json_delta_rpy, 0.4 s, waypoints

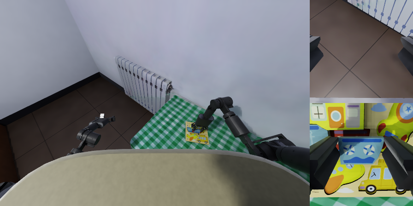R 502 -335 31, 1 -2 -100, -19 -98 1, 48. L 605 414 76, 75 2 -66, 0 -100 -3, 78. Base. Camera 116 4 842, 64 1 -77, 0 -100 -2

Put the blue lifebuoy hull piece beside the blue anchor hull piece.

{"right": {"position": {"x": 4.8, "y": 8.6, "z": -5.4}, "rotation": {"roll": 0.1, "pitch": 0.1, "yaw": 0.0}, "grip": 0.53}, "left": {"position": {"x": 0.1, "y": 0.1, "z": 0.6}, "rotation": {"roll": 0.0, "pitch": -0.2, "yaw": 0.0}}}
